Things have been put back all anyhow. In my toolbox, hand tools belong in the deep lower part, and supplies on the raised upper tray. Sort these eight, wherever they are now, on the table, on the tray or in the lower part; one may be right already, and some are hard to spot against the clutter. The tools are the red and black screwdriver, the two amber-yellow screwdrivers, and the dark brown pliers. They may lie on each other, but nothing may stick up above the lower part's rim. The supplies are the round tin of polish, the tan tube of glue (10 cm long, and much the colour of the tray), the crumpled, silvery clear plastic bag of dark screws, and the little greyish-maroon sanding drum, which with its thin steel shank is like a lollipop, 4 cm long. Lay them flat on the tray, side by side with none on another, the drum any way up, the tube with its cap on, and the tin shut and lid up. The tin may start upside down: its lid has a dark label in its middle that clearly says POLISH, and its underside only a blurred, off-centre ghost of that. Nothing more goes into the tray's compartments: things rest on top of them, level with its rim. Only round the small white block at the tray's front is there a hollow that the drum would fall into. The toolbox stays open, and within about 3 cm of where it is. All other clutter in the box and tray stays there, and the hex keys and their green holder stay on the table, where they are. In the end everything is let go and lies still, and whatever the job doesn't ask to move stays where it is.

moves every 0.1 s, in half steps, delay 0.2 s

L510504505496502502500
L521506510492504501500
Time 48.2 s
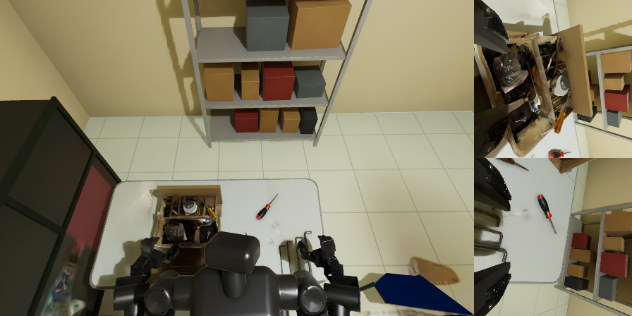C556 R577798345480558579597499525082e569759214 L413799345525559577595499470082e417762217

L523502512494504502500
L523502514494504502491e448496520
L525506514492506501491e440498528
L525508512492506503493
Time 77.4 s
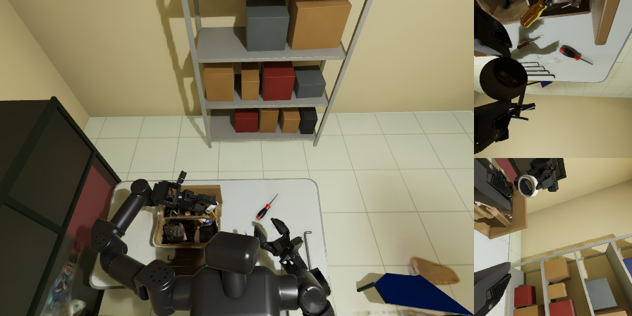C556 R520773358448502586582529549082e583761222 L471774371589544489544410503067e377739317

R476486502506498506500 L518480497491498489490
R474484502506498506500 L520480496489498489490
R474484500506498506500 L522478496489498487490
R478486500506498506500 L518484497491498489490
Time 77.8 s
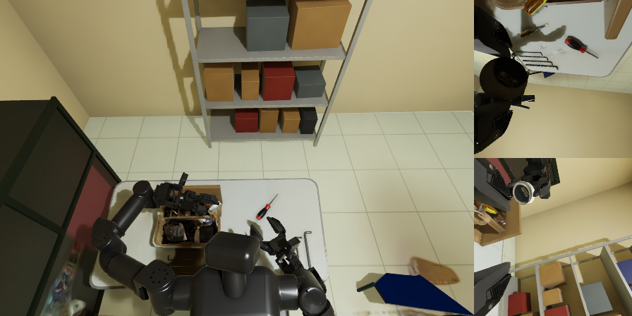C556 R515771358447497585581530551082e582764224 L474771369592536487538408511067e377738317

R478486500506498506500 L516486495491498489490
R476486502506498506500 L518484495489498487490e500490504
R474484502505498508500e497516514 L520482496489498487490e502488506
R472484500505496508500e497516514 L518484497489498489490
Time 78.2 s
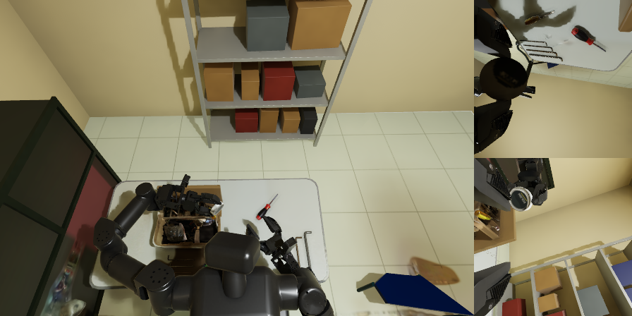C556 R510768358446492584579531553082e580767225 L478768367595527485529406519067e377739318

R476488500504496504500 L518484497491498489490
R478486500506498504500 L518488497491498489490
R476486500506498506500 L516490497489498489490
R474486500505498508500 L516490497489498489490
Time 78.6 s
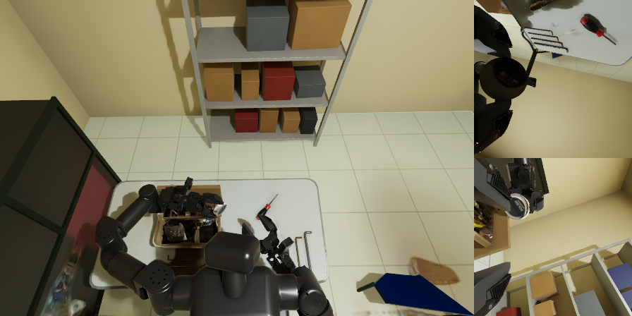C556 R506765358445487583576533556082e579770228 L481766365597518484522406527067e378738319

R474484502506498506500 L514492497491498491490
R476486500506498506500 L514492499491498491490
R486492501 L510494501496498494490
R488494501502498502500e509508515 L508496501496500496490
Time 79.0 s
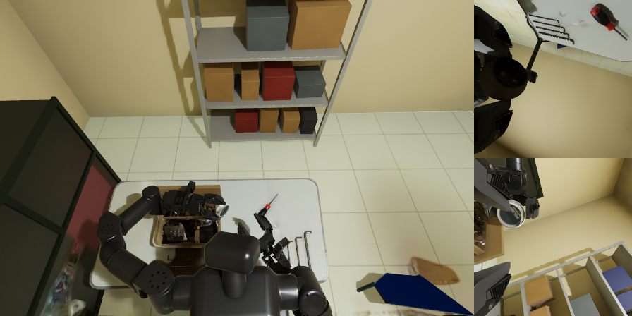C556 R501762358445481581574534558082e576773229 L484765364598509484514407535067e378735321

R486490501504498502500e509510517 L508494501494498494490
R484490499504498504500 L510494501495498492490
R484492501502498504500 L510494501495498492490
R486492501504498504500 L510496501494500494490e507492513
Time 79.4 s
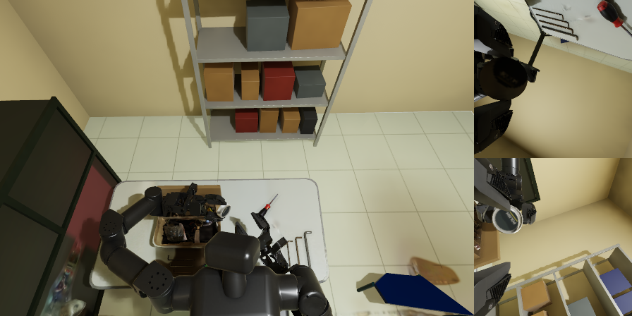C556 R498761358445478580573534559082e576775231 L485765363599505484511408539067e379735322

R488494501 L508496503494500494490e507488513
R490496501 L506496502496500496490
R490494499502498502500e507506513 L506496502
R490492499e509506515 L506494502498498496490
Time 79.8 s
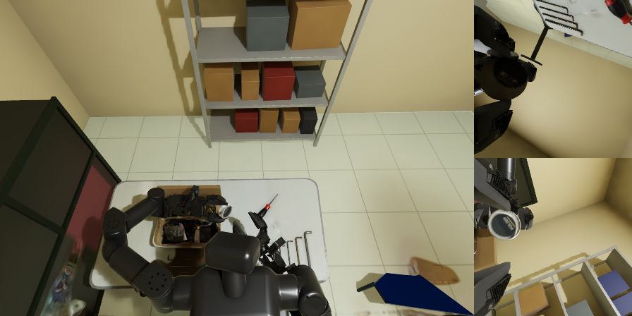C556 R496759358444476579571535561082e575776233 L487765363599500484507410543067e380735324

R490494501502500502500 L506494502496498496490
R492496501502500504500 L506494500496498496490e505486510
R492496501 L508494503498498496490e507484513
R490494499502498502500 L508496503498500496490
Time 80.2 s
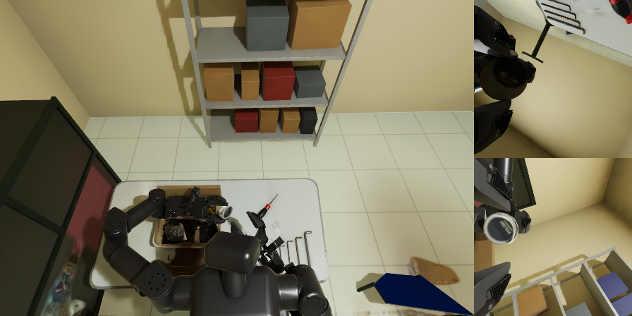C556 R494758358444474579571535561082e575777234 L487764362599496485504411546067e381735324

R490494499e505508514 L506496502
R492496501504500502500e507508515 L506496500496498496490
R492494501 L506496500496498496490
R490496501502498502500 L506496500496498496490e509486513
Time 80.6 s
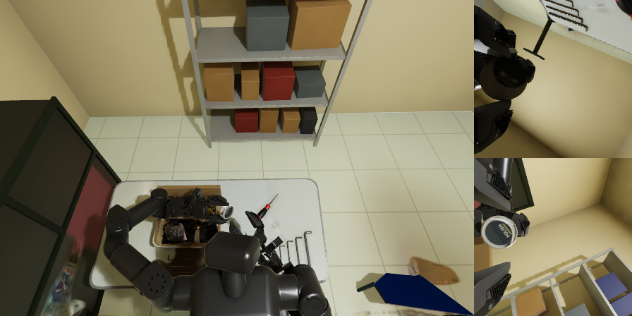C556 R493757358444472578570536562082e574779236 L488764362599494485502412548067e382733326

R494496500 L504494504e509480517
L504498502
L504496504
L504496504
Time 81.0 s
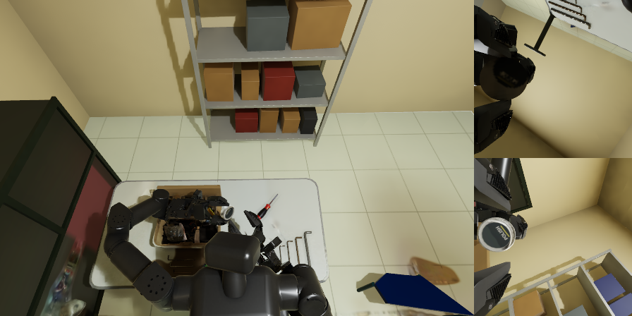C556 R491756359444471578569536563082e574779237 L489764361599492486500413550067e383732327

L502494504
L500496502
hold
hold
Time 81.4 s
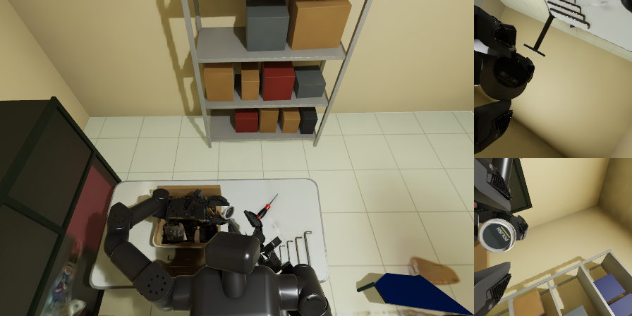C556 R491756358444471577569536563082e574779237 L489764362599492486500413549067e383731327

hold
R492506505
R485512509
R477518514
R473518518
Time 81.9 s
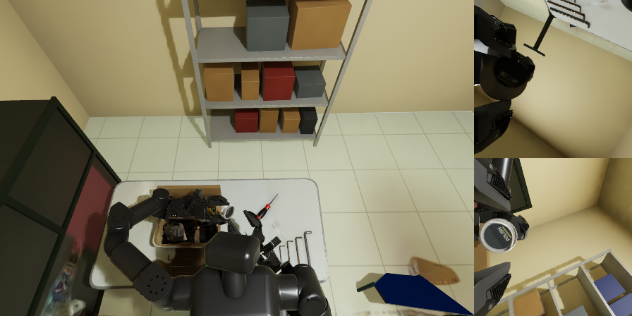C556 R490757359444470577569536563082e573781238 L489764362599492486500413549067e383731327

R479512512e500516528
R483512511e508512529
R483510511
R483510511
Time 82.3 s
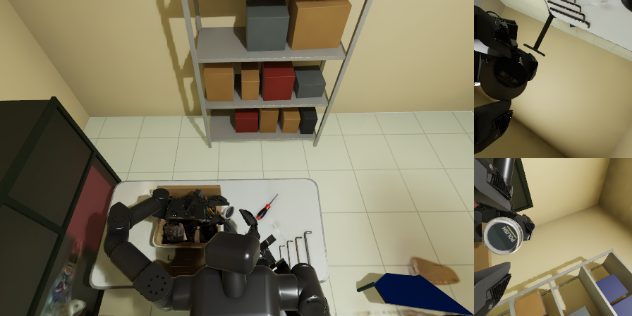C556 R486760362444470577569536563082e570784242 L489764362599492486500413549067e383731327

R487508511
R491508509e508508521
R493506508e514506523
R492504505
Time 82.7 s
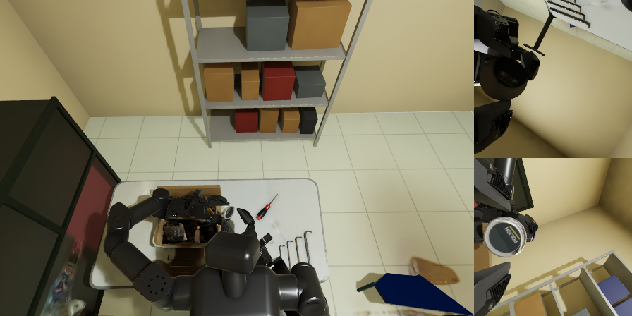C556 R483762364444470578569536563082e570786245 L489764362599492486500413549067e383731327

R492504505
R496504506
R498504506e511504517
R498504504e513502517
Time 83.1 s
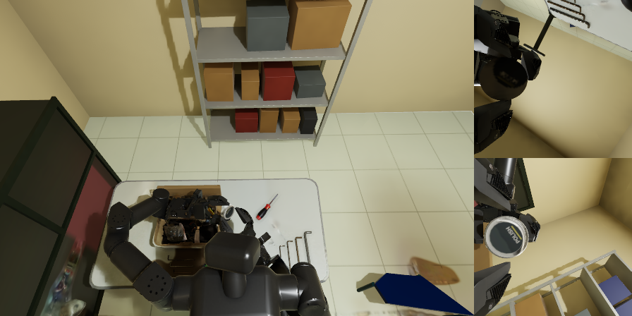C556 R481762365444470577568536564082e571786248 L489764362599492486500413549067e383731327

R498502502
R498502502
R500502502500502500477
R502502500500502500477
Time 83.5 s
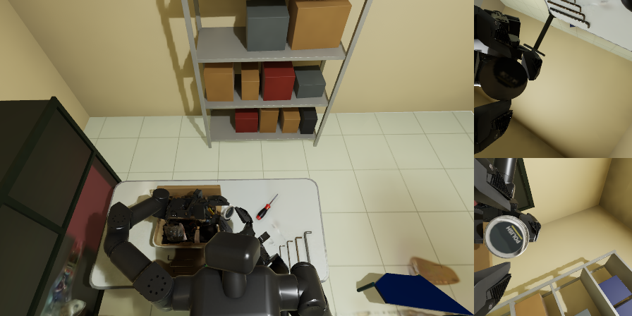C556 R481762366444470577568536564082e572787250 L489764362599492486500413549067e383731327

R502502500500500500480e508500505
R502504500498500500489e510500507
R500502500500500500492
R500502500500500500492
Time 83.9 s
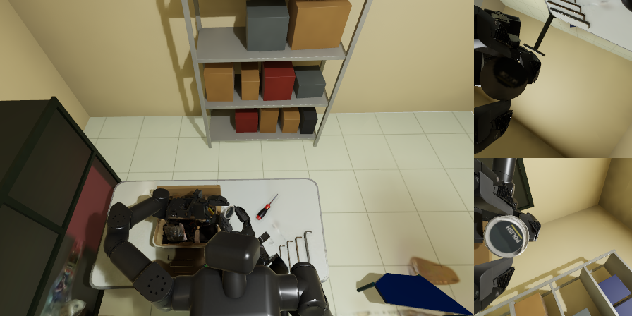C556 R481762366444470577569536563068e572787251 L489764362599492486500413549067e383731327

R500502500500500500492
hold
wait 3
L500498502500500500516
L500498502500500500516
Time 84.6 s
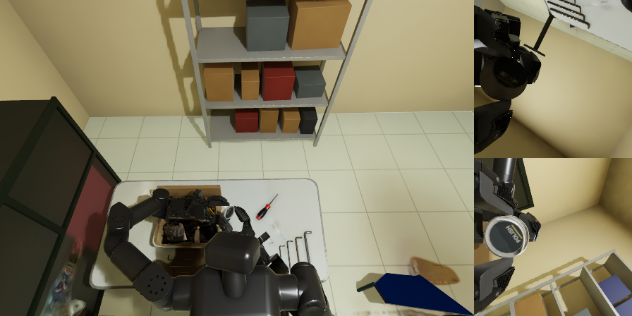C556 R481762366444470577569536563068e572787251 L489764362599492486500413549067e383731327

L500500500500500500513
L500502500500500500507
hold
hold
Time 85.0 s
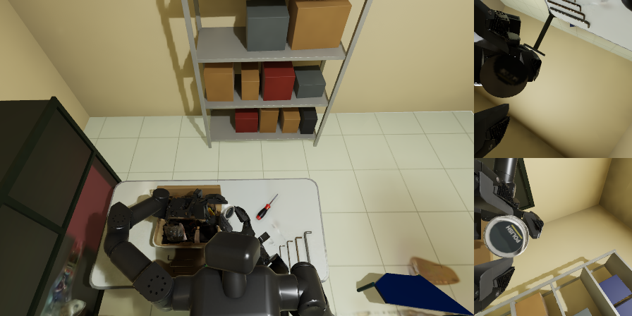C556 R481763366444470578569536563068e573787251 L489764362599491486499413549082e383731327

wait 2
R509494493
R517490485
R521490484
R521490486 Le507484511
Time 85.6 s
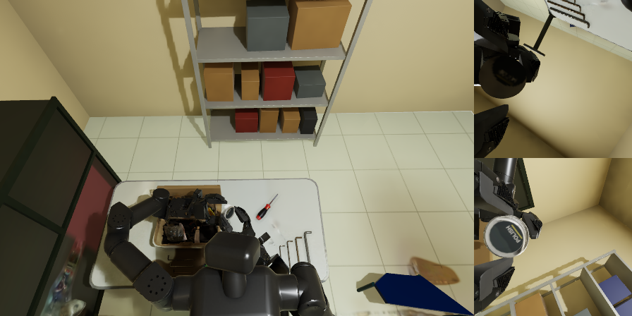C556 R482762364444470577569536563068e574786250 L489764362599492486499413549082e383731328

R523490484500500498490 Le509480513
R525490484
R525490484498500498490
R515494491
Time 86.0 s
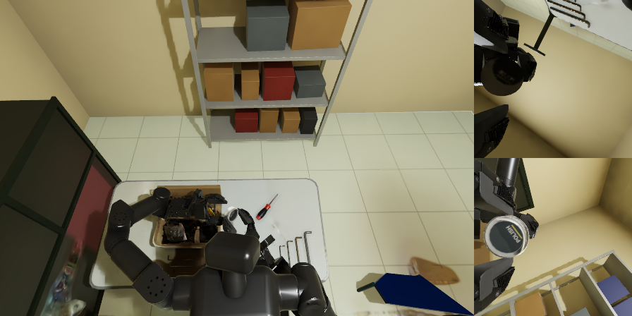C556 R487760361444471577569535564068e579783247 L489764362599492486500413549082e384729329

R517498493497496492490
R525504494493494485490 Le511478515
R524498496497496486490 Le513476515
R520502501493492481490 L500502496
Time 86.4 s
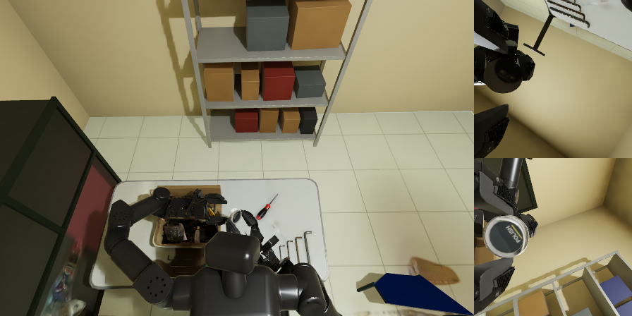C556 R491760359440477577569534564068e587778247 L489764362599491487498413549082e384728329

R522514506488488473490
R518504505496492480490
R518500507496492480490e540474523 Le511482513
R521512508490490473490 Le513478515
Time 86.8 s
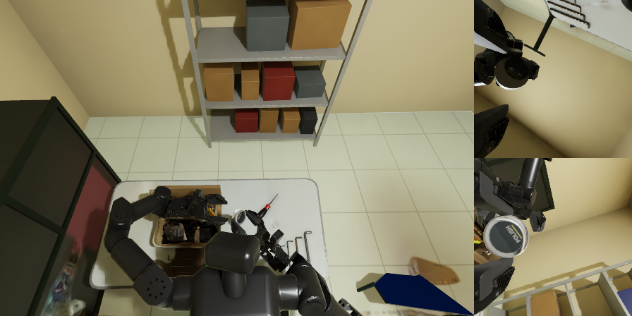C556 R494762359433490574569528567068e598772251 L489764362599492486499413549082e385726330

R519502507496492478490
R519502509496492480490
R521510510492490475490
R519502509496492480490
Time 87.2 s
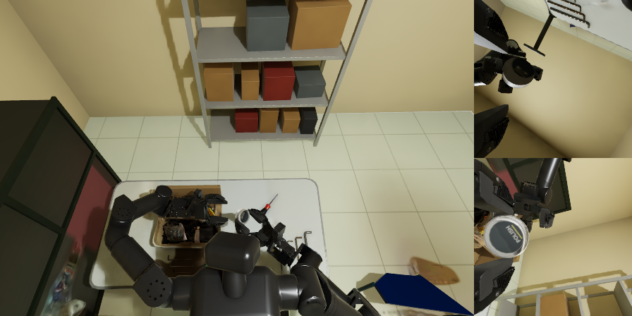C556 R497766360428507569568523569068e607766257 L489764362599492486500413549082e386724332

R519502509496492478490e540456551 Le513482513
R523510510492490471490e545446566 Le515480515
R519504511498492478490
R519502513496492480490
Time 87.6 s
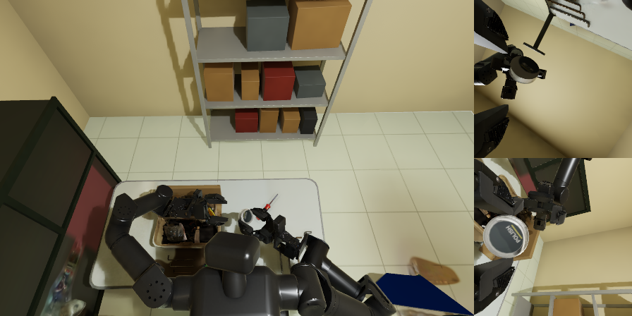C556 R501769361426525562566516573068e614758267 L489764362599492486500413549082e386722332

R521512510490490475490
R525504518498492478490
R521502516497492480490 Le515482513
R519508509492492479490 Le517482513
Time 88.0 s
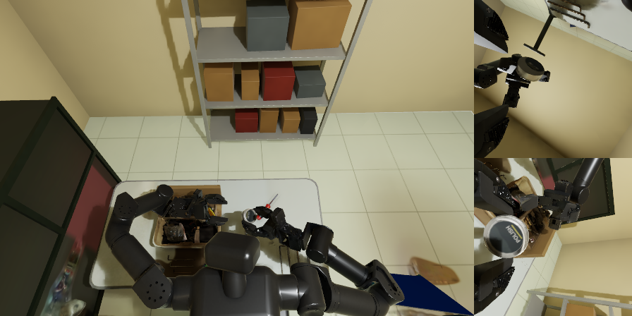C556 R505771362427539556563510577068e619749278 L489764362599492486499413549082e387721333

R521506516494492477490
R513502513497496488490
R511500513499496490490
R512508505495494486490
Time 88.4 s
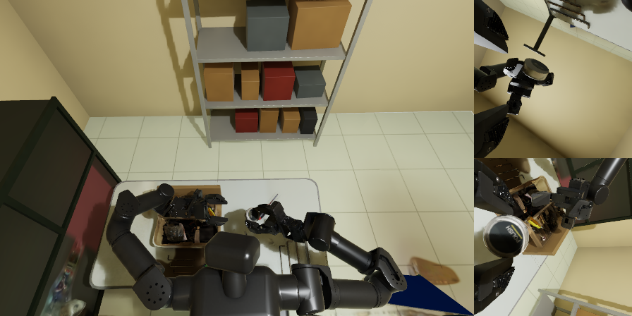C556 R508772363429551549560506580068e621743287 L489764362599492486500413549082e389719334

R513504509495494484490 Le515484511
R513502511495496488490 Le515484513
R509500511497496490490
R509502509497496490490
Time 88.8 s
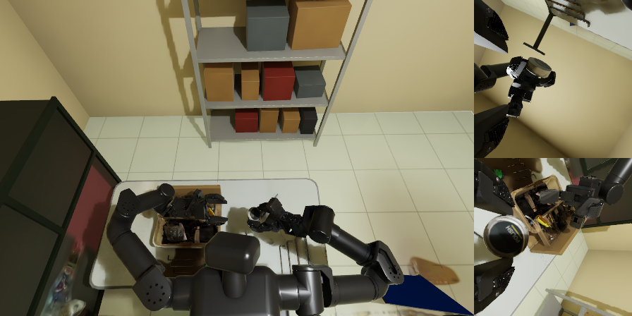C556 R510774364433560544557504582068e619743294 L489764362599492486500413549082e389718335

R508502507497496492490
R509502509497498492490
R508502507497496492490 Le515488511
R508502507497496490490 Le515486511
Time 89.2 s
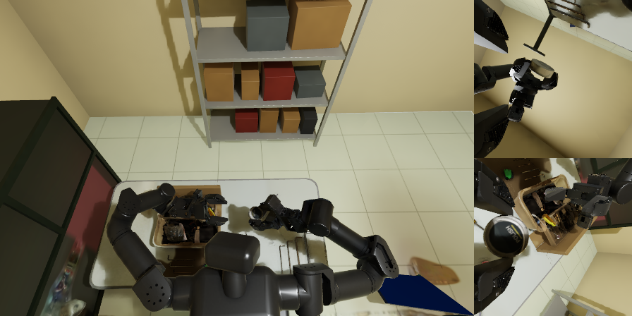C556 R512776364436566540555503584068e618743300 L489764362599492486499413549082e390717335

R508502505497496492490
R507500509499498492490
R508502507497496492490
R506502506497496492490
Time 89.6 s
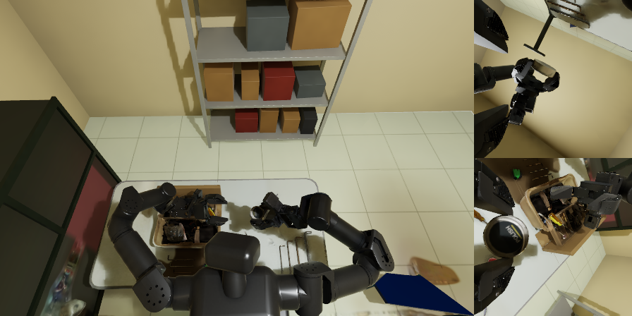C556 R514776365440571537553501585068e615743305 L489764362599492486500413549082e391715336

R508502507497496492490e496476522 Le513490509
R508504505497496492490e498470522 Le515488509
R508502505496498494490
hold
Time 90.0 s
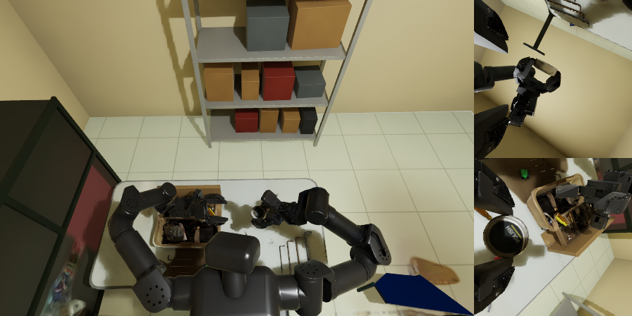C556 R515777366443575533550500587068e614741310 L489764362599492486499413549082e392714337

R500498504
hold
hold
hold
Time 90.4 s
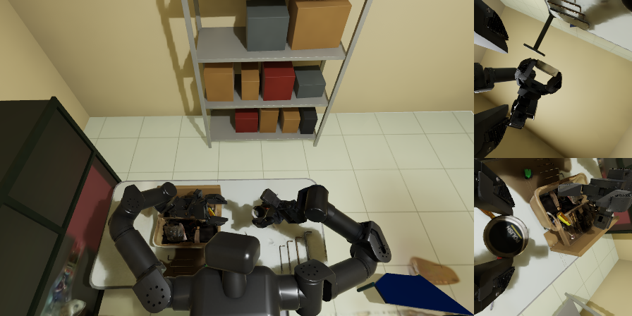C556 R515778366444577532550500587068e614739311 L489764362599492486499413549082e393713337

hold
hold
L500502500e502502502
L502510494502502504500e500502500
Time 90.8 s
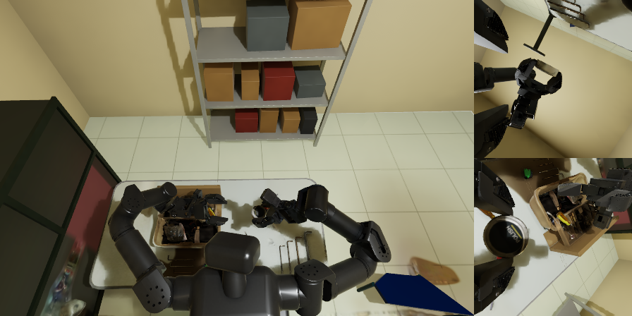C556 R515777366444577532550500587068e614739311 L489764362599492486499413549082e393713337

L503520488505506508500e498502498
L503526484507506511500e494500496
L503534480509508515500e492498493
L502542474510510521500e489498491
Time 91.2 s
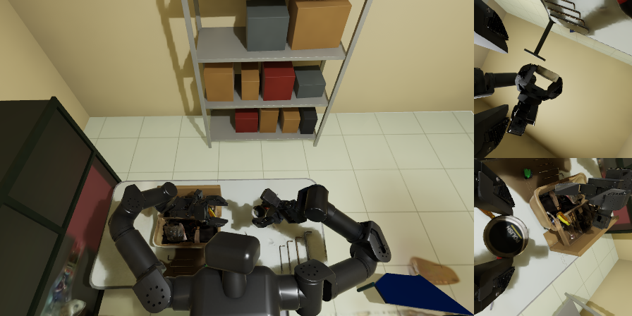C556 R515777366444577532550500587068e614739311 L490768360598498483506411546082e392713337

L502546476514510523500e487496489
L498550476514508525500e485496487
L494556475516510527500e485496487
L490560479518510529500e483498487
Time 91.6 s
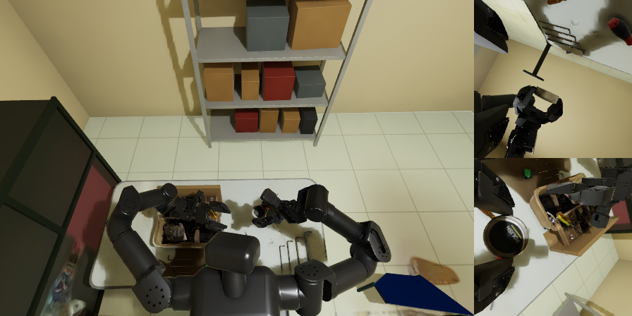C556 R515777366444577532550500587068e614739311 L490779354596517476525411537082e390713335

L485564485518510533500e483498487
L477564488517510535500e483498485
L472562494519508536500e483498485
L466560499519508538500e481498483
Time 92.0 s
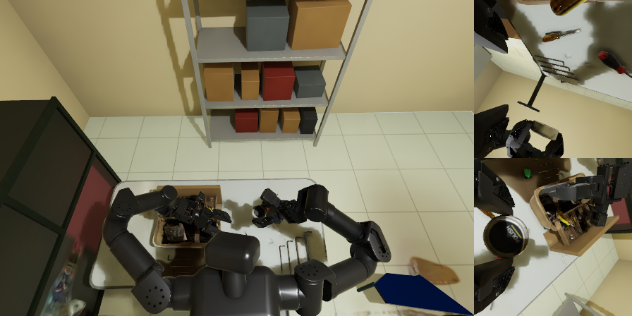C556 R515777366444577532550500587068e614739311 L486794350586544472550417523082e387712332

L458558505519506540500e481498483
L453552511519504540500e481498483
L447544514517504539500e483498483
L445536518517502539500e483498483
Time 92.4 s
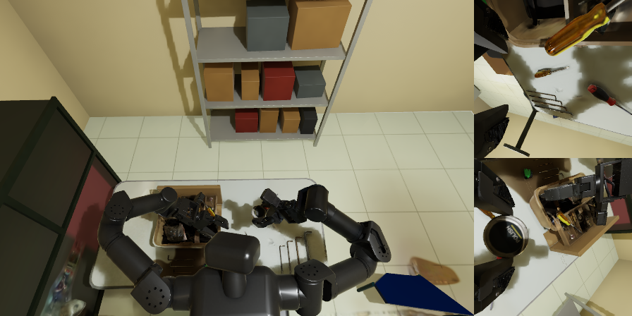C556 R515777366444577532550500587068e614739311 L476807350567571477574433509082e384712329

L440530522517500539500e483498481
L438520519515500537500e483498481
L436512521515498537500e485500483
L438506521513498535500e485500483
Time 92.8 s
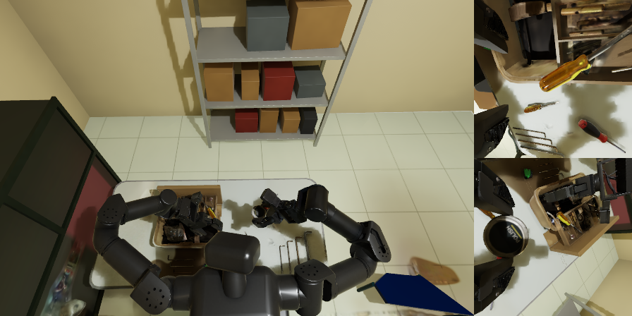C556 R515777366444577532550500587068e614739311 L463815354542589485591458502082e380712326

L441500518512496533500e487500485
L443496518512496529500e487500485
L449492514510496527500e489500485
L453488513508496525500e491500489
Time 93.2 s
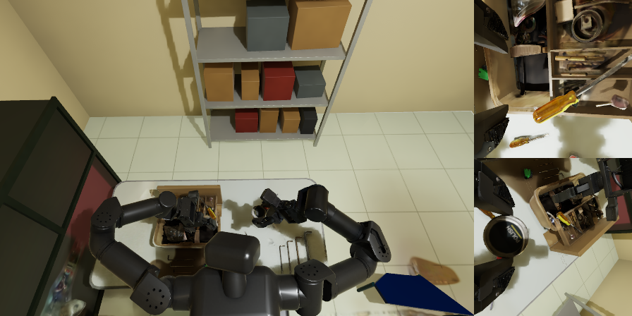C556 R515777366444577532550500587068e614739311 L449816357518598494598482501082e378712323

L461488507507496519500e493500489
L469490508505496514500e493500491
L477490506503496510500e496500494
L488494503502498506500e498500496
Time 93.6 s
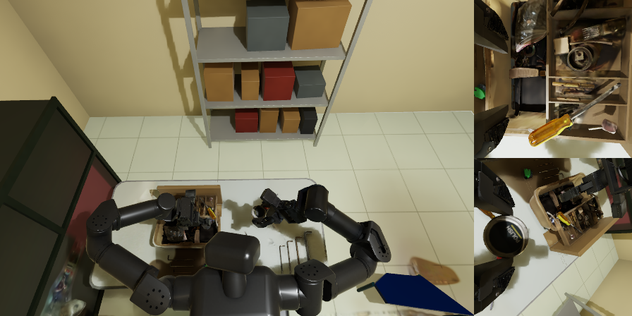C556 R515777366444577532550500587068e614739311 L441814359503600499600497504082e376711320

L496496502e498500498
hold
hold
hold
